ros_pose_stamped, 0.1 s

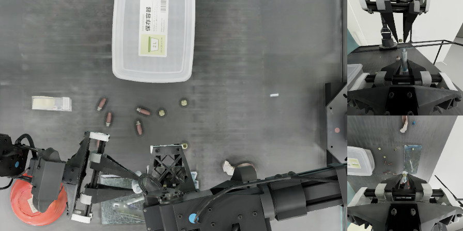R -95 -28 201, 0 -2 -100, -100 -5 1, 13. L -97 23 135, -21 -98 -1, -98 21 0, 15. Camera 16 12 859, 1 -8 -100, 0 -100 8
right_pose: {position: {x: -0.0955, y: -0.0283, z: 0.2007}, orientation: {x: 0.723, y: -0.691, z: 0.004, w: 0.007}}
right_gripper: {position: 0.0133}
left_pose: {position: {x: -0.0966, y: 0.0233, z: 0.1353}, orientation: {x: 0.444, y: -0.555, z: 0.442, w: 0.547}}
left_gripper: {position: 0.0147}

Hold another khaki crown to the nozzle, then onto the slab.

right_pose: {position: {x: -0.1075, y: -0.0815, z: 0.1662}, orientation: {x: 0.743, y: -0.669, z: -0.005, w: -0.002}}
right_gripper: {position: 0.0000}
left_gripper: {position: 0.0000}
